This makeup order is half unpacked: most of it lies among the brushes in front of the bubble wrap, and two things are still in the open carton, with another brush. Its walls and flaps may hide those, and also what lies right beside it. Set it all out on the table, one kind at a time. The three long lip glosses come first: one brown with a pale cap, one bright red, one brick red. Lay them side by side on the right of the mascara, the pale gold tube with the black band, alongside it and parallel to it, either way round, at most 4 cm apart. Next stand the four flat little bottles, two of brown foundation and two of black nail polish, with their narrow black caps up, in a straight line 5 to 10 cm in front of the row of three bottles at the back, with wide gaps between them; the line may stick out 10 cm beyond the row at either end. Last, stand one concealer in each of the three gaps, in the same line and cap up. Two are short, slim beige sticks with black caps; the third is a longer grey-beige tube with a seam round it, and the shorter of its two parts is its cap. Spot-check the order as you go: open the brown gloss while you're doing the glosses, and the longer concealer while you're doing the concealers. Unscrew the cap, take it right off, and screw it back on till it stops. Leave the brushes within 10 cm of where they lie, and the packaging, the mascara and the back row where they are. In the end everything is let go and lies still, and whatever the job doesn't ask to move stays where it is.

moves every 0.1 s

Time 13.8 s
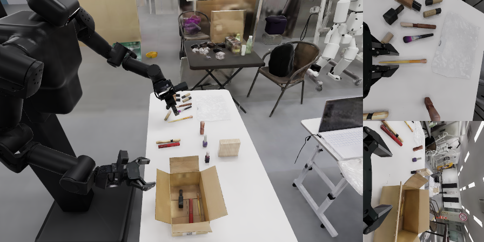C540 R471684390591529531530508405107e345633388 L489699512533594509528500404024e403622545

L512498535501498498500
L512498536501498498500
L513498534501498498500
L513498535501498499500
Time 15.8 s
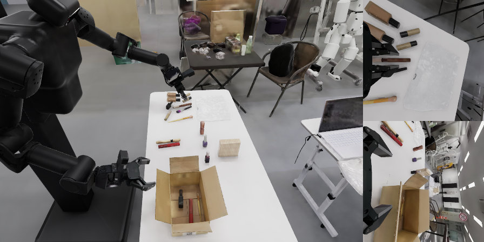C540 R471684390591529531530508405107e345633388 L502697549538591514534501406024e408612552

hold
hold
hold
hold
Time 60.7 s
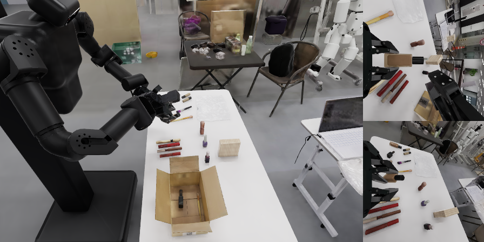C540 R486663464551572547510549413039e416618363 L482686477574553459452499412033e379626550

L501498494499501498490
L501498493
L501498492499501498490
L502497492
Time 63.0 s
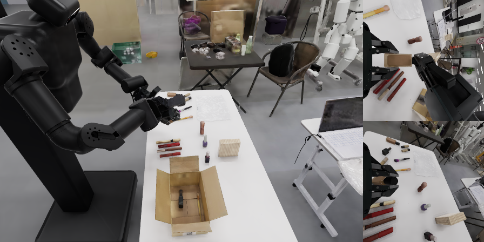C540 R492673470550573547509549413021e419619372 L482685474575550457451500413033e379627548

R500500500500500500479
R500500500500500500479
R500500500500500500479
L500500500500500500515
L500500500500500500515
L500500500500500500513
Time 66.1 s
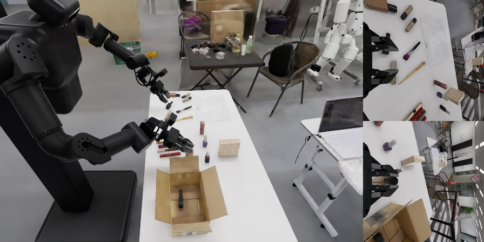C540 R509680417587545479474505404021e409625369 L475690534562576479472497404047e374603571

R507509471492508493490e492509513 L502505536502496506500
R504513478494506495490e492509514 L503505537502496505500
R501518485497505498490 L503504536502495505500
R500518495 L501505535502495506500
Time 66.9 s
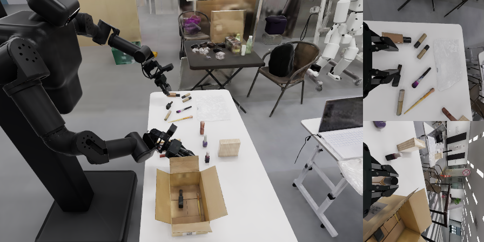C540 R511689409587537468466500406021e407629377 L475695563550586490484498401047e379600572

R499503502 L502505532502496505500e507505496
R499501502 L503502520501497503500
R499501501 L503501516501498502500
L500503515500498502500
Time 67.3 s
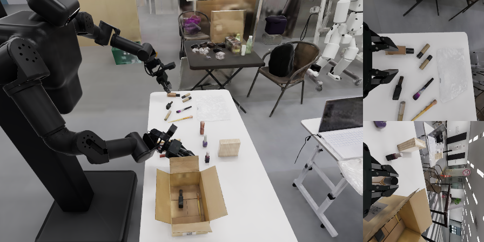C540 R511689409587538468466500406021e407629378 L476696572546588493487499401047e381601571

L500503514501498502500
L500502512501498502500
L500502508
L500501506500499502500
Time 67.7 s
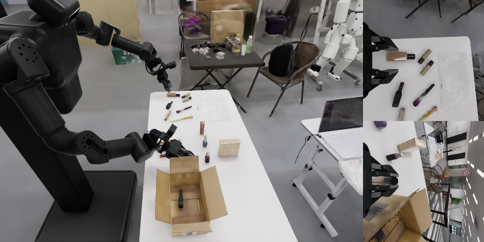C540 R511690409587538469466500406021e407629378 L476697576544590495490500401047e383602571

L499502505
L501501506
L500502508501499501500
L500502507
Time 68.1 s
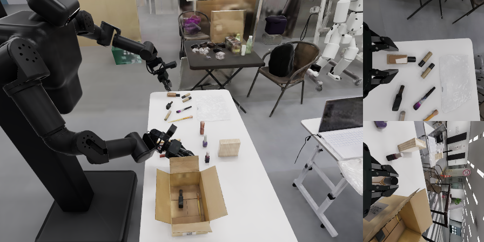C540 R511690409587538469466500406021e407629378 L476697579543590496491500400047e384602570

L500501503
hold
hold
hold
R500501500
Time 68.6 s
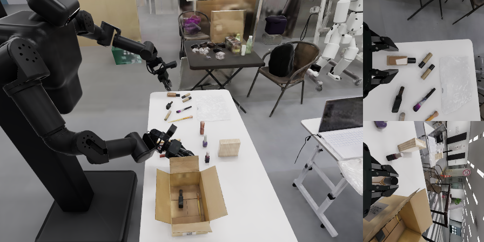C540 R511690409587538469466500406021e407629378 L476697579543590497491501400047e384602570

R500503500
R500504500
R500504500
R500503500
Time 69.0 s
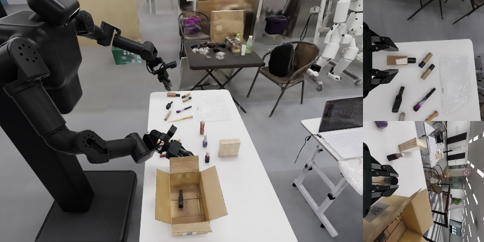C540 R511691409587538469466500406021e407629379 L476697579543590497491501400047e384602570

R500503500
R500503500
R500504500
R500504500
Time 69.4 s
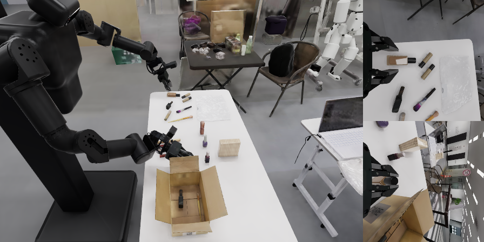C540 R511692409587537469466500406021e407630380 L476697579543590497491501400047e384602570

R499504500
R500500500
hold
hold
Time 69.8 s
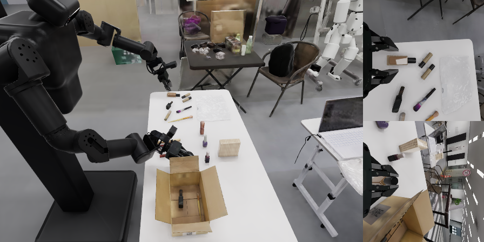C540 R511692410587537469466500406021e407630381 L476697579543590497491501400047e384602570

hold
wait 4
R500501500500500499514 L499504500
R500501500500500499514 L498509500
R500501501500500500511 L496517500500500501500
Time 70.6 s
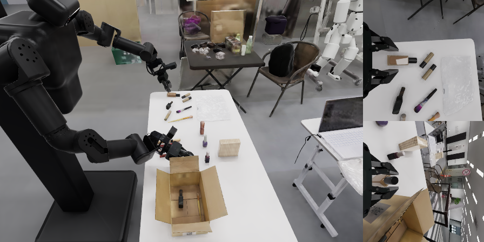C540 R511692409587537468466500406032e407630381 L475700579543590497491501400047e384603569

R500499502 L495523501
R496495503 L497521500
R493492503 L498518499
R487487504 L501513500
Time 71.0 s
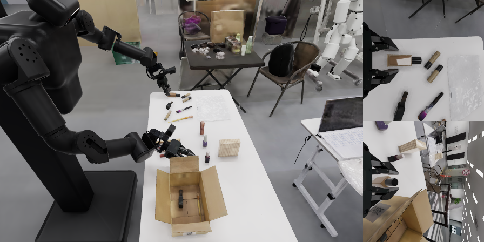C540 R509689410587537468466500406033e406630378 L474708580542591496491500400047e386608566

R483483506 L502511500
R484481514503496502500 L503507500
R486481520505494504500 L502505499
R491483524507493506500 L502502500500501500460
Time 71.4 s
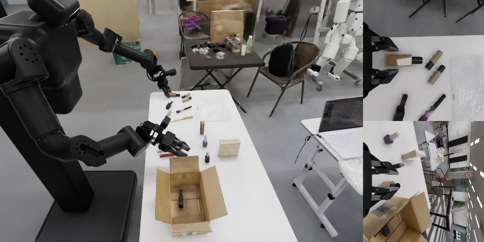C540 R503682417587543475471504404033e405628370 L475711579542591496491500400041e387610565

R496486529508491507500 L501500500500501500460
R500484529508490507506 L501500501500500500465
R501484528509490507506 L500500501500500500468
R502484528509490506500 L500494501500500500468
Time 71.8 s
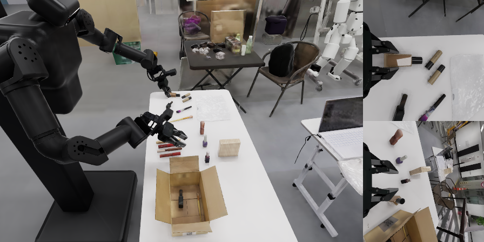C540 R501678430583556495485513402038e407625367 L475711579542591496490500400033e387609565

R502484529508491506500 L500488500500500500468
R502484529508491507500 L502480499
R502483530509490507500 L502475498500500498490
R502483529509491506500e507497503 L504477488499502496490
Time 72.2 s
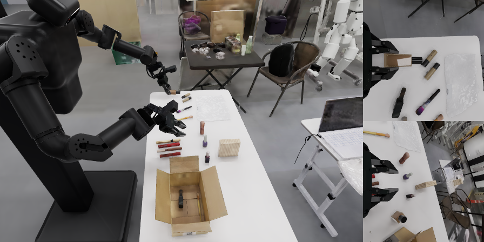C540 R500673443575564514497524403038e411623366 L476703577543590495490499401033e385606568

R503484528509491506500e507498505 L504483479499503494490
R501485530509491507500 L505490470498503493490
R502484529509491507500 L505494468498504493490
R503484530509491507500 L506495467497504493490
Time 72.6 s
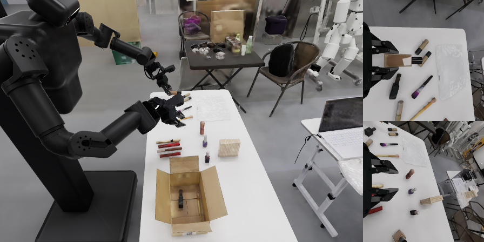C540 R499668456564570533507537407038e414621368 L478699566552585491485498401033e380605569

R503485528508491507500 L506495467497503493490
R503487521506494505500 L506495466497503493490
R504490513504497502500 L506495466497504493490e491511493
R502496507502498501500 L506495467497504492490e491512492
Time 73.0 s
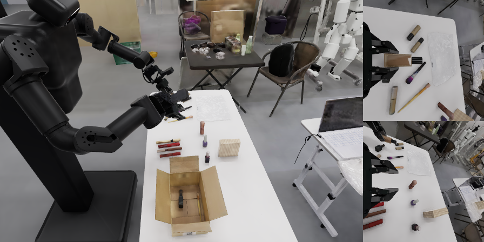C540 R499664464556571543512545411038e418619371 L481697552560579485480497402033e377608567

R502499502 L507494466497503492490
R503499500 L506495466498503493490
R502499500 L507494465497504493490
L506495466497504493490
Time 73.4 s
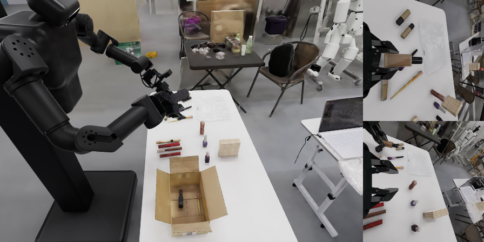C540 R499664464555571544513545411038e419619371 L484694538567571479474496403033e375612564

L506495466497504492490
L506495465497504493490
L505496465497503493490
L507494466497503492490
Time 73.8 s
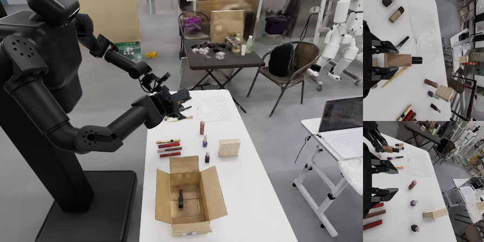C540 R499664464555571544512545411038e419619371 L486693525573563473469496405033e374617560

L507494465497504493490
L507494466497504493490
L508493466497503492490e499515483
L507495466497503492490e499516482
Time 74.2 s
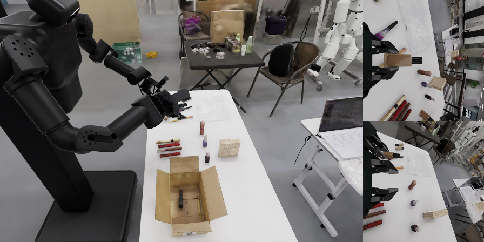C540 R499664464555571544512545411038e419619371 L489690511578553468464496407033e374622554

L507495465497504493490
L506495466497504493490
L508493466497503492490
L507495466497503493490
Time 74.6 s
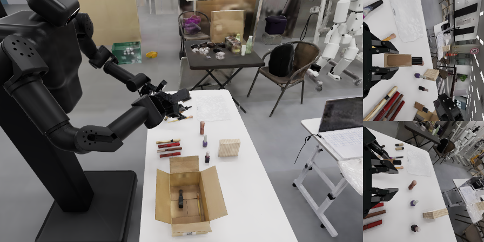C540 R499664464556571544512545411038e419619371 L492688497582543462459497409033e375628547

L507494466497504493490
L507494467497504493490
L507494470498503494490
L505496480499502496490
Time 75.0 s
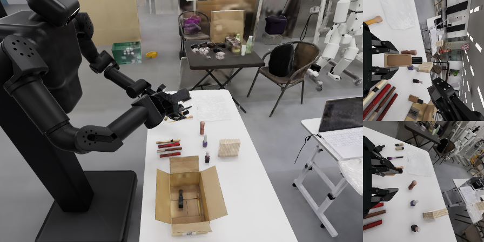C540 R499664464556571544512545411038e419619371 L494686484583535457454498411033e378632541

L504496484498502496490
L504497485499502496490
L504497485499501497490
L504497488499501497490e501505489
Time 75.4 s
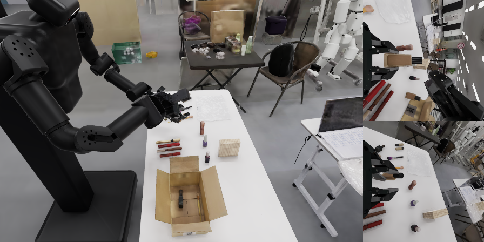C540 R499664464556571544512545411038e419619371 L495686479584530454452499412033e379633537

L503497490499501497490
L502498495
L502498496
L502498494499501498490
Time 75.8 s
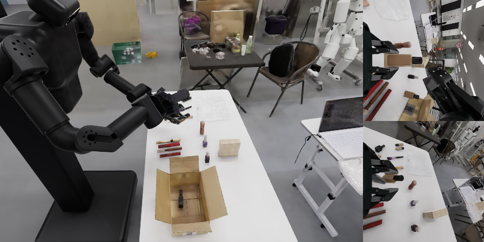C540 R499664464556571544512545411038e419619371 L496685476584528453452499412033e380634534

L503497493
L502499493500501498490
L502498496
hold
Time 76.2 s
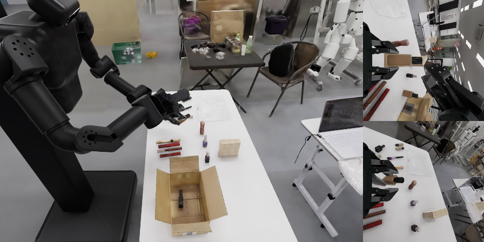C540 R499664464556571544512545411038e419619372 L497685474584526453451500413033e381635533

hold
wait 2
R504506505
R508513510
R508515510
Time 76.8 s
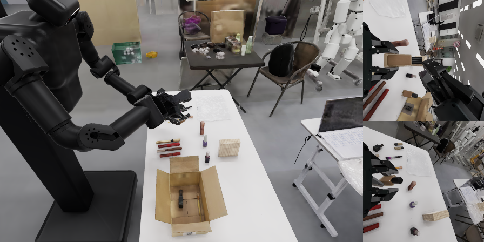C540 R502667467555571544512545412038e420619374 L497684474584526452451500413033e381635533

R507513508
R508511507
R508510507
R506508505
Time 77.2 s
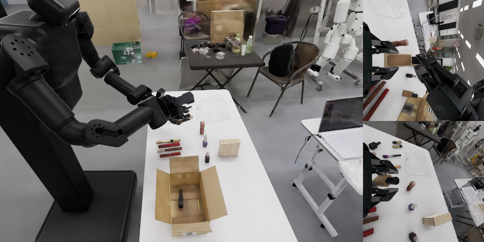C540 R505671469555571544512545412038e422619379 L497684474584526452451500413033e381635533

R504506503
R502504502
R501502501
R500501500500500500461
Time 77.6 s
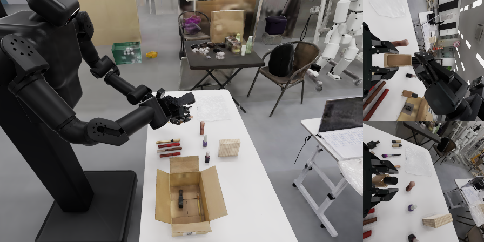C540 R506673470555571544512545412032e422619381 L497684474584526452451500413033e381635533

R500501500500500500461
R500501500500500500475
R500501499500500500479
R500500499500500500479
R500500500500500500479
L500500500500500500515
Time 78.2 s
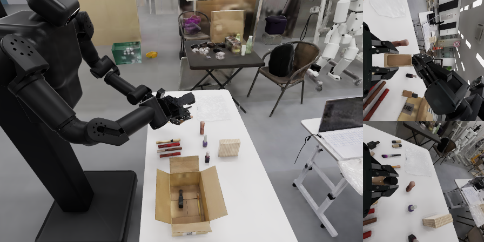C540 R505673470555571544512545412021e422619381 L497684474584526452451500413033e381635533

L500500500500500500515
L500500500500500500513
L499501500500500501505
hold
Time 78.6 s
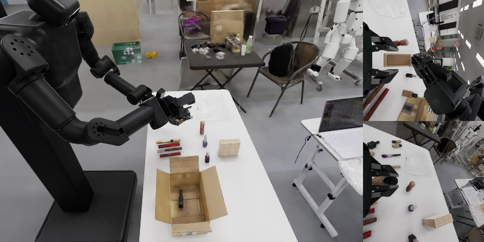C540 R505673470555571544512545412021e422619381 L497684474584526452451500413047e381635533

hold
hold
L495499504
L490498506
L483496511
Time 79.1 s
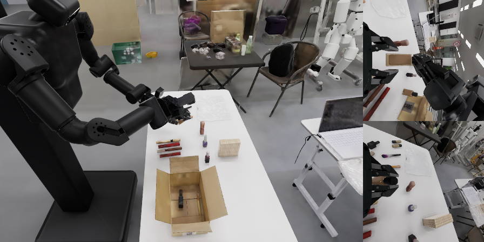C540 R505673470555571544512545412021e422619380 L494683475584526452450500413047e378634535

Re504495497 L478495515500498501500
R501502494498500497490e502497493 L479499521499493505500
R502504487495501494490 L482502524497489509500
R501507479493502489490 L488503524496487510500
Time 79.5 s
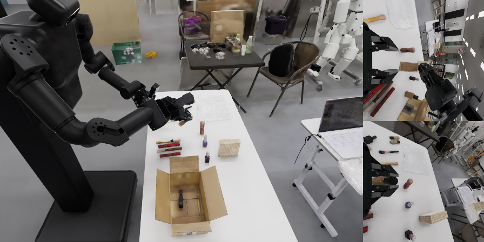C540 R507673467561568540515540410021e422619378 L487683484587532462462493408047e370632541

R499512473491502486490 L493505523497486511500
R498516469490502486490 L495505522497486511487
R498515470490502485490 L495504522496486511487
R498514470490502485490 L495505522496485511491
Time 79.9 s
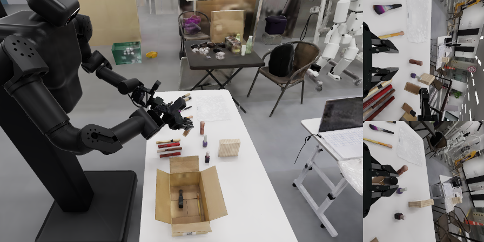C540 R509676454578556529519522404021e417621373 L485686494586546479485484403036e366631541

R497516469490502486490 L496504522496485511500
R498517468489503486490 L496503521496486511500
R499517468489503485490 L496503522496485510500
R498519477493502490490 L496503522496485510500e495506487
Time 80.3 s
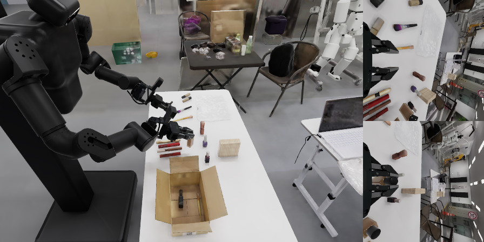C540 R510681442590540519519503402021e412624371 L483688503581559494510478403035e364632539

R497522484495502494490 L496504522496485511500
R497519494498501497490 L497503523496485511500
R497519500 L497503522497485510500
R498514501 L498502523497485510500
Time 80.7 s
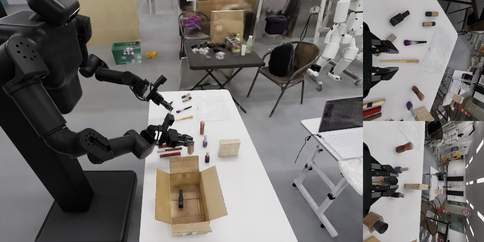C540 R510688439592537516517499402021e410626374 L480691513569572508535477409035e364634534

R498510501 L498503522496485511500
R498505501 L498503524496485510500
R498503501 L498503522496485510500
R499501501 L497504523496485511500
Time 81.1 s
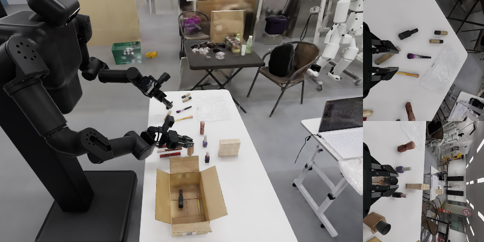C540 R509690439592537516517499402021e410627376 L478693522553583517557480421035e368636530

R499501501 L499503522496485510500
L499504523496485510500
L498504522496485511500e520500499
L498503522497485511500e520498502
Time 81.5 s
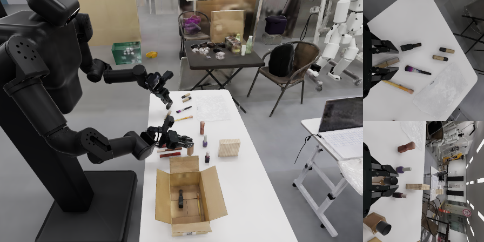C540 R509690439592537516518500402021e410627376 L476695531533592522576487437035e375637527

L499502521498487509500
L500501514498491505500
L500501510498493504500
L499502510498493505500
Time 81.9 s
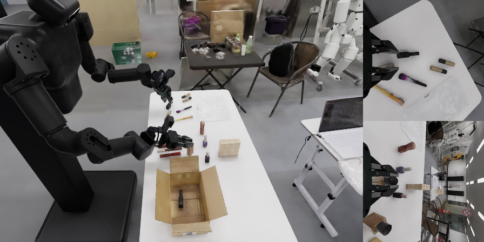C540 R509690439591537516518500402021e410627376 L475696537522595523585494448035e380637527

L500502510498493505500e511496508
L500501508498494504500e509496510
L499501508500496504500
L499501506499496503500
